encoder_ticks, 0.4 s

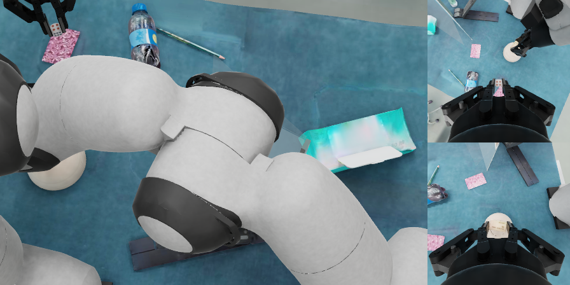R joints 59 42 10 -84 -15 103 124, 282 302 96, -2 -39 -92, -100 9 -1, 43. L joints -8 2 16 -125 -6 110 122, 463 293 219, -27 -12 -95, -40 91 0, 16. Camera -113 -34 1219, 35 3 -93, 8 -100 0
2716,2529,2158,1095,1882,3219,3455,43,1952,2076,2233,630,1982,3303,3435,16

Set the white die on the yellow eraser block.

2720,2571,2157,1148,1886,3190,3452,3,1952,2076,2233,630,1982,3304,3434,0
